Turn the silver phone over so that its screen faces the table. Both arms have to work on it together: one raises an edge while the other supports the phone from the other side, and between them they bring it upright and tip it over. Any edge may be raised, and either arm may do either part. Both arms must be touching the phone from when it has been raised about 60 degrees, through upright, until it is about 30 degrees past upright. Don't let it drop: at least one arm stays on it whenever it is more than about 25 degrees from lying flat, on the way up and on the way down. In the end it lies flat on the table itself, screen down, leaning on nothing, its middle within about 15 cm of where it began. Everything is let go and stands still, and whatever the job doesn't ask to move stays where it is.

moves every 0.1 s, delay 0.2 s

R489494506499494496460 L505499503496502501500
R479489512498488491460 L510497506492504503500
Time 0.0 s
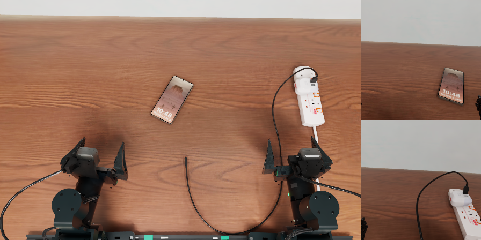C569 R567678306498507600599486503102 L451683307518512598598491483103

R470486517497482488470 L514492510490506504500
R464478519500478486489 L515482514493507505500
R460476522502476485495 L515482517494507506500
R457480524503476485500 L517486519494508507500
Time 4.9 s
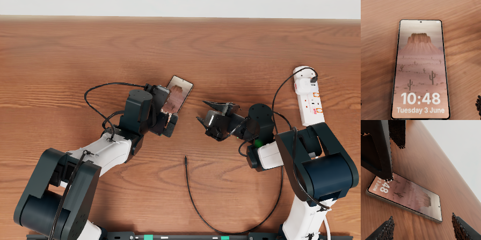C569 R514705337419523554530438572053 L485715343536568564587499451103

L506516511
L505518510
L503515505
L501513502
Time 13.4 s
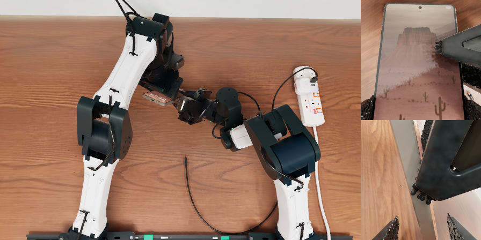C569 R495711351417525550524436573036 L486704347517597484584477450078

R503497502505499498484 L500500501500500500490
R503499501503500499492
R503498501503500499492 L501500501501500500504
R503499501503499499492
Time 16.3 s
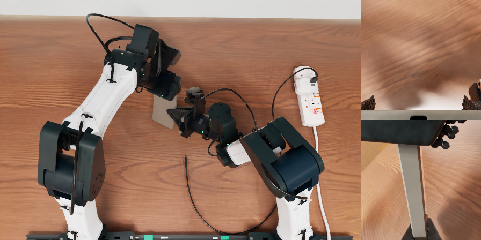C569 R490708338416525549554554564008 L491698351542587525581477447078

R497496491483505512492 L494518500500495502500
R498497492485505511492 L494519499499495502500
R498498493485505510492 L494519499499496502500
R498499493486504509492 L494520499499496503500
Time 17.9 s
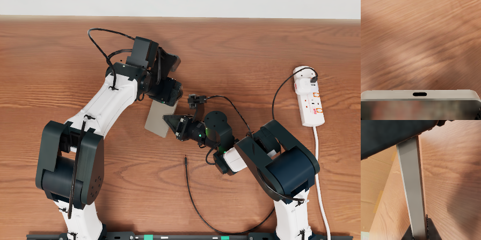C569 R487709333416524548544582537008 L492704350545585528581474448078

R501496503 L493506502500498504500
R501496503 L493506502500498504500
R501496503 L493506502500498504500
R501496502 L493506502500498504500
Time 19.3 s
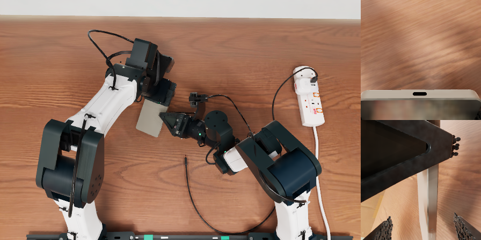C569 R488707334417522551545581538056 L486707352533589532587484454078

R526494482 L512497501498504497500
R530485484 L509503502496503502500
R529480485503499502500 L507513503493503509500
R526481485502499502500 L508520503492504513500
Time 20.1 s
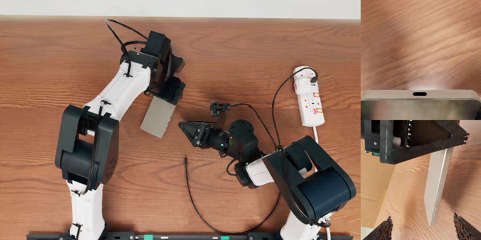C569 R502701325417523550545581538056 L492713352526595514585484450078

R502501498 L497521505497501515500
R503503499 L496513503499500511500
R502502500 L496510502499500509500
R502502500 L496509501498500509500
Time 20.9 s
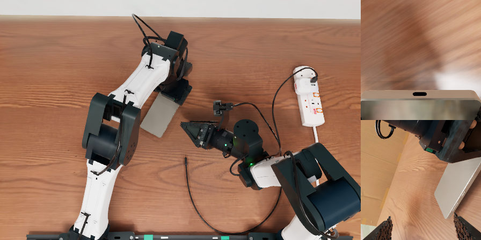C569 R503699324416522550544581538056 L492723354510599505586494449078

L498510499498499507500
L497507499499499506500
L497504499500499505500
L497502499501499504500
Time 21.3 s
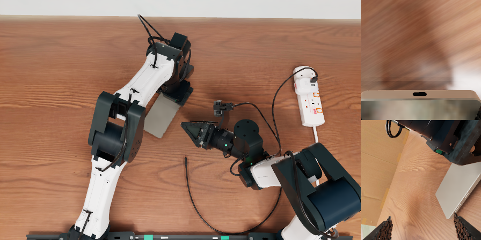C569 R503699324416522550544581538056 L492725354507600502585495448078

L498502499501499504500
L498502498500499504500
L498502498500499503500
L498502499
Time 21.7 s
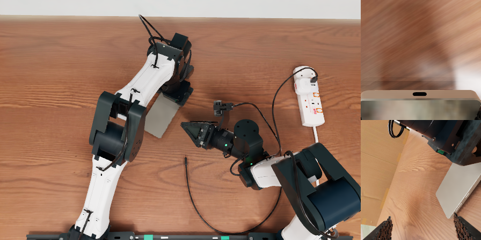C569 R503699324416522550544581538056 L492726354505600502585497448078

L498501499
L498501499
L499502498
hold
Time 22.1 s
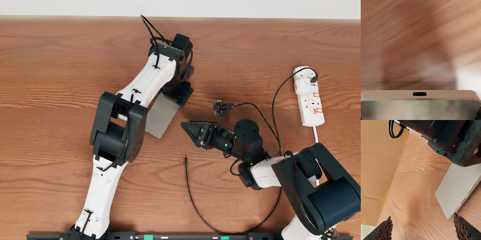C569 R503699324416522550544581538056 L492726354503600503586499449078

L499502498
L499501498
L499501498
L500501498
L500501499
L500501498
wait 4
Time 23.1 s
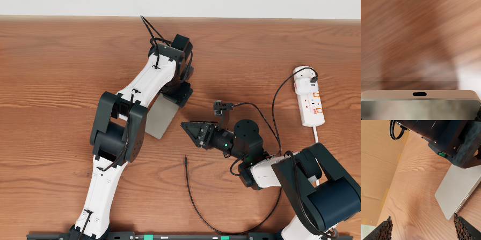C569 R503699324416522550544581538056 L491726354503600502586499449078

L500500500500500500517
L500499500500500500517
L500500500500500500510
L501499501
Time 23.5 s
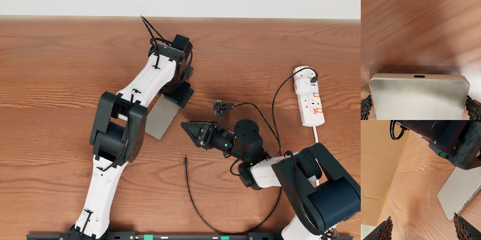C569 R503699324416522550544581538056 L491726354503600502586499449094

hold
hold
L501491501500500500509
L501481501500500500509
L502461504502500499505
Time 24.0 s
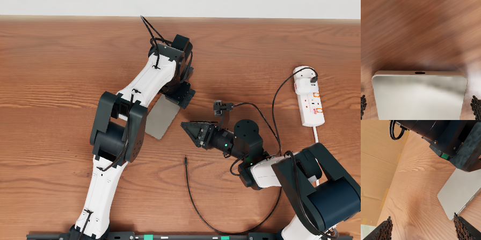C569 R503699324416522550544581538056 L491726353502600501586499449096

L503445506504500498500
L503439508505500498500
L504438510506500497500
L504455510507500497500
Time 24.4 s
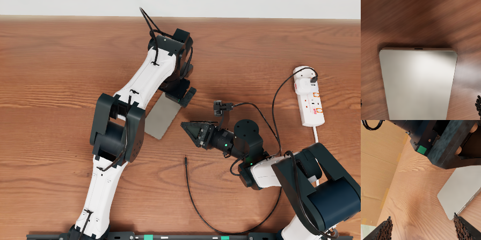C569 R503699324416522550544581538056 L490717351500600497586498449102

L504476509506500498500
L501491504
L501491504
L501492504
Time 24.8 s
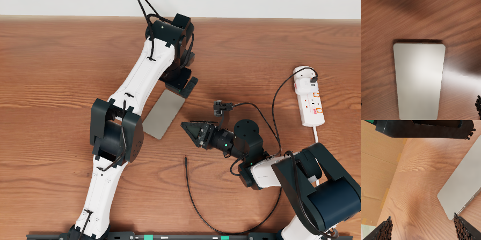C569 R503699324416522550544581538056 L491706353502600500586499449102

L501492504
L501493503
L500494502
L500496501
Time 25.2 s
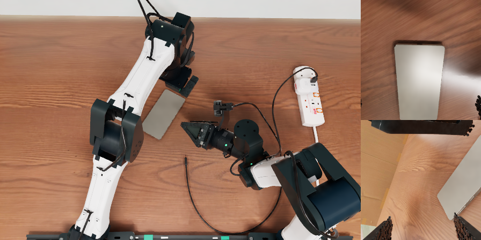C569 R503699324416522550544581538056 L491705354502600501586499449102

L500496500
L500497500
L500497500
L500497500
L500497500
L500497500
L500497500
L500497500
L500497500
L500498500
L500498500
L500498500
hold
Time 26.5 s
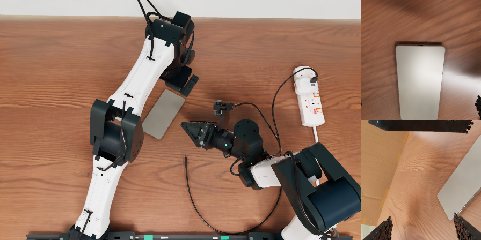C569 R503699324416522550544581538056 L491704354502600502586499449102

hold
hold
hold
hold
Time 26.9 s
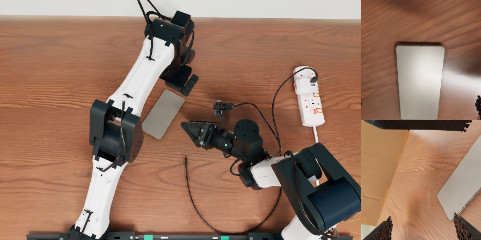C569 R503699324416522550544581538056 L491704354502600503586499449102

hold
hold
hold
hold
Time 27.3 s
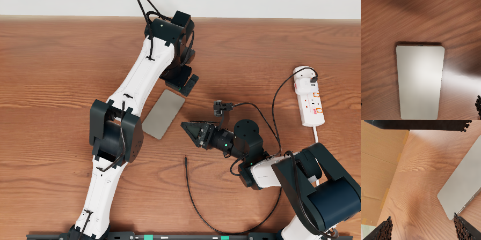C569 R503699324416522550544581538056 L491704354502600503586499449102

hold
hold
hold
hold
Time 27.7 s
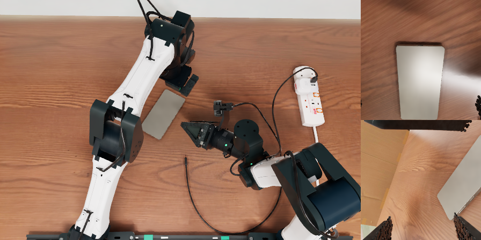C569 R503699324416522550544581538056 L491704354502600503586499449102

hold
hold
hold
hold
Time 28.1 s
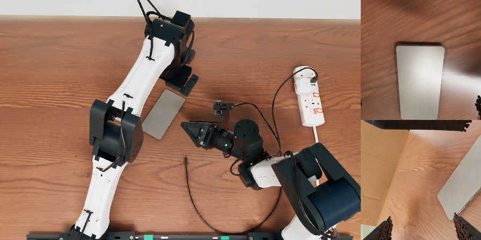C569 R503699324416522550544581538056 L491704354502600503586499449102

done
